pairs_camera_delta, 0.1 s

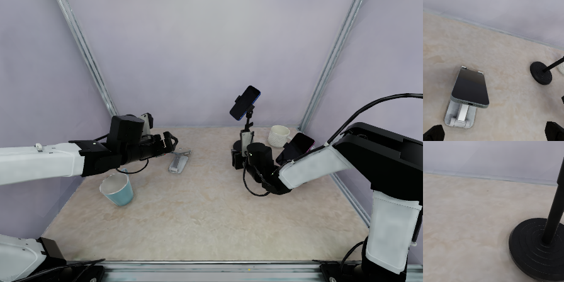R 119 42 681, -24 -37 90, 97 -16 19, 53. L -174 13 588, 34 -12 93, 89 -27 -36, 92. Camera 575, 0 -77 -64

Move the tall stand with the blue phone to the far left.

R: position x=+28 y=-28 z=+25 rotation rx=+10.9 ry=+10.2 rz=+10.0 grip=-1
